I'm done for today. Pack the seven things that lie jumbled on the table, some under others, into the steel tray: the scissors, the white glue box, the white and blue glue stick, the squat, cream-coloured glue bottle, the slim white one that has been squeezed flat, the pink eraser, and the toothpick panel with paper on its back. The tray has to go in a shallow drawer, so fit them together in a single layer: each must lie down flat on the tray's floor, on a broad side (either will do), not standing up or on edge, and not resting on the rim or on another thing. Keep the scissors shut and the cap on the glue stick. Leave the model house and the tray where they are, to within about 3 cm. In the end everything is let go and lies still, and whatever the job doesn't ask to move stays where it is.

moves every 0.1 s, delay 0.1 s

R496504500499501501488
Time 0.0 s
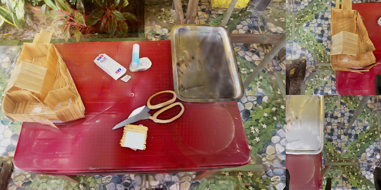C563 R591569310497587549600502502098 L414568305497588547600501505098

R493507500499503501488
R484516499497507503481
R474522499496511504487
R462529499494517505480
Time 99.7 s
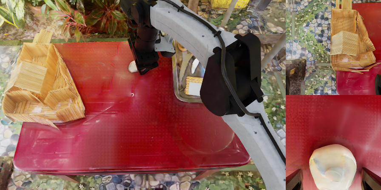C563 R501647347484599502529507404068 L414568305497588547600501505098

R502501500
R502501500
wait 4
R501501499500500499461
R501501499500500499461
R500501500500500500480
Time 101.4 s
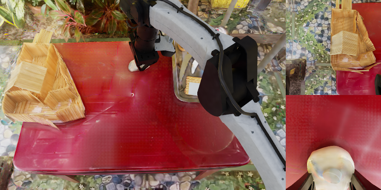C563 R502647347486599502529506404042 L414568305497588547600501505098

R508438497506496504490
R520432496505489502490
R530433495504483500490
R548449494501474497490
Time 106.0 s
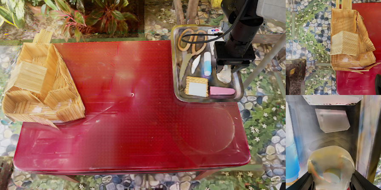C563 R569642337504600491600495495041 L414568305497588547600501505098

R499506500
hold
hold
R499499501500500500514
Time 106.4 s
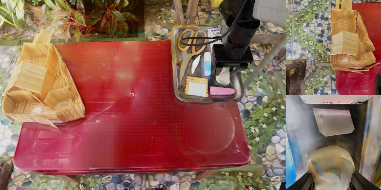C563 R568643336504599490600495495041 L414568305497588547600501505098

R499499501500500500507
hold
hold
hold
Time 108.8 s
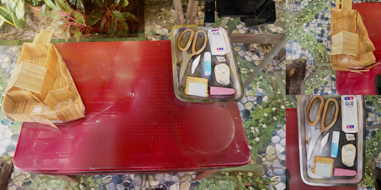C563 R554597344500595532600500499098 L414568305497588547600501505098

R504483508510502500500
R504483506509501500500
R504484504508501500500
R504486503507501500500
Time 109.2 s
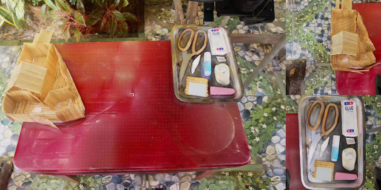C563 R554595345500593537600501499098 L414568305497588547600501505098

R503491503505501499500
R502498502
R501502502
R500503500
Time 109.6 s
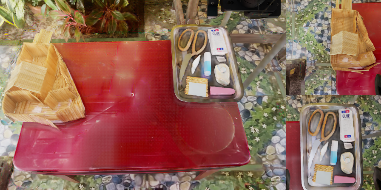C563 R555592346501591542600500498098 L414568305497588547600501505098

R499503500
R499503500
R499503500
R499503500
R499503500
R499503500
R499503500
R499503500
R499503500
R499503499
R500503500
R500502500
hold
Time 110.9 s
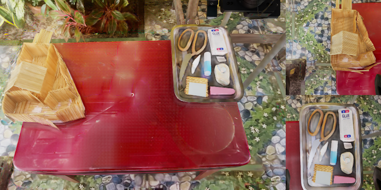C563 R555592346501591542600500498098 L414568305497588547600501505098

hold
hold
hold
hold
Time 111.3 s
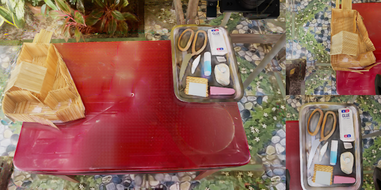C563 R555592346501591541600500498098 L414568305497588547600501505098

done
